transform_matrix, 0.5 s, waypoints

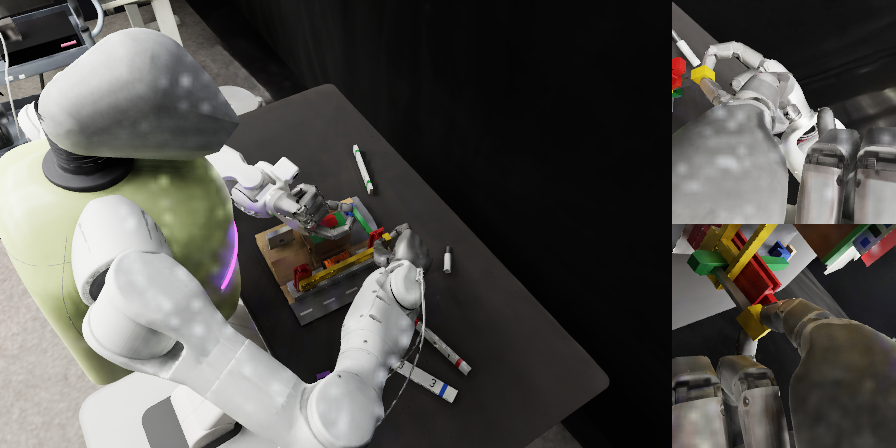R 490 -103 126, 7 76 -65, -100 6 -4, 11, tips -38 -83 195, -35 -100 194, -20 -74 103, 1 -77 96, 20 -84 87. L 401 -81 248, 90 -42 15, -44 -82 36, 33, tips -47 72 200, -44 113 200, -20 74 102, 0 76 96, 18 82 86. Camera 68 -598 1023, 30 52 -80, 86 -50 0
right matrix: -0.013 -0.997 0.070 0.490 -0.652 0.062 0.756 -0.103 -0.758 -0.036 -0.651 0.126; gripper: 0.011; thumb: -0.038 -0.083 0.195; index: -0.035 -0.100 0.194; middle: -0.020 -0.074 0.103; ring: 0.001 -0.077 0.096; little: 0.020 -0.084 0.087
left matrix: 0.023 -0.444 0.896 0.401 0.389 -0.821 -0.417 -0.081 0.921 0.358 0.154 0.248; gripper: 0.033; thumb: -0.047 0.072 0.200; index: -0.044 0.113 0.200; middle: -0.020 0.074 0.102; ring: 0.000 0.076 0.096; little: 0.018 0.082 0.086

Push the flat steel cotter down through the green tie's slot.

right matrix: -0.013 -0.998 0.069 0.489 -0.653 0.061 0.755 -0.103 -0.758 -0.036 -0.652 0.118; gripper: 0.000; index: -0.035 -0.101 0.194
left matrix: 0.023 -0.444 0.896 0.401 0.388 -0.822 -0.417 -0.081 0.922 0.357 0.153 0.248; gripper: 0.036; thumb: -0.046 0.072 0.200; index: -0.044 0.112 0.200
